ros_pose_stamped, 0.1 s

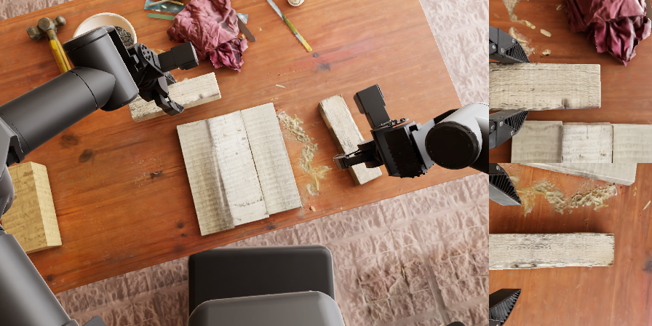R 392 -239 70, 19 8 -98, 40 -92 0, 108. L 533 217 51, 5 -19 -98, -96 -28 0, 63. Camera 207 0 945, 17 4 -98, 1 -100 -4
right_pose: {position: {x: 0.3923, y: -0.2391, z: 0.0698}, orientation: {x: -0.974, y: -0.204, z: -0.100, w: 0.023}}
right_gripper: {position: 0.1080}
left_pose: {position: {x: 0.5333, y: 0.2166, z: 0.0506}, orientation: {x: 0.797, y: -0.596, z: 0.080, w: 0.061}}
left_gripper: {position: 0.0625}

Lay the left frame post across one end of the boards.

right_pose: {position: {x: 0.3924, y: -0.2392, z: 0.0698}, orientation: {x: -0.974, y: -0.203, z: -0.100, w: 0.023}}
left_pose: {position: {x: 0.5167, y: 0.1845, z: 0.0582}, orientation: {x: 0.793, y: -0.600, z: 0.083, w: 0.062}}
left_gripper: {position: 0.0220}
